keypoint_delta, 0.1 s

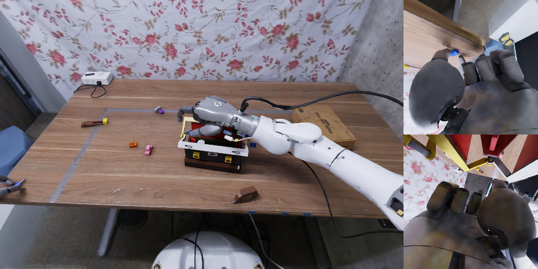R -61 451 464, -72 67 18, 44 65 -62, 30, tips -41 -141 236, -40 -181 236, -13 -138 139, 5 -143 129, 24 -149 124. L -627 602 342, 18 87 47, -93 1 36, 24, tips -55 151 224, -54 184 224, -25 148 130, -6 153 123, 13 163 111. Camera 617, -1 73 69, 100 1 0

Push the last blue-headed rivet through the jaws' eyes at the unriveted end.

R500500500498497503502503498t500500500i500500500r500500500 L501505502507500498492501503t502503499i502496499
